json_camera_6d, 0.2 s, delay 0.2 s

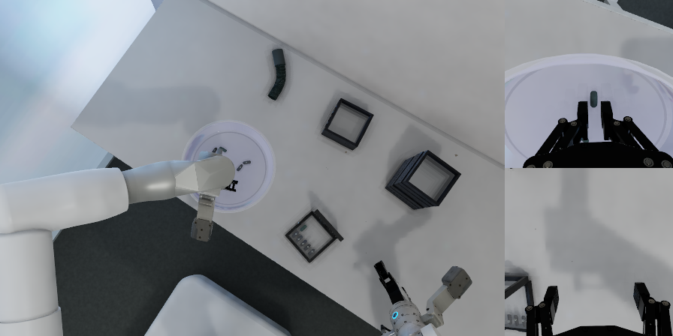R 307 246 1038, 8 -24 97, 63 77 14, 72. L -79 41 1138, 0 12 99, -97 -22 3, 13. Camera 1158, 0 -13 -99
{"right": {"position": [0.307, 0.246, 1.038], "rotation": [0.776, -0.593, -0.215, 0.625, 0.767, 0.142], "gripper": 0.072}, "left": {"position": [-0.079, 0.041, 1.138], "rotation": [-0.226, 0.967, -0.121, -0.974, -0.223, 0.031], "gripper": 0.013}}

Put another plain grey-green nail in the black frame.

{"right": {"position": [0.307, 0.246, 1.038], "rotation": [0.776, -0.593, -0.215, 0.626, 0.767, 0.141], "gripper": 0.072}, "left": {"position": [-0.080, 0.044, 1.154], "rotation": [-0.218, 0.968, -0.121, -0.976, -0.216, 0.027], "gripper": 0.012}}
